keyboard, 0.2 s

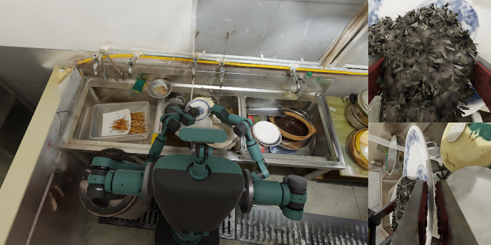R 180 1160 686, -61 54 58, 58 80 -14, 5. L 57 1178 670, 51 71 49, 76 -11 -64, 60. Camera 1464, 1 89 46, 100 -2 0

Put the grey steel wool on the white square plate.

R> x5 L> a1 r6 s1 x6
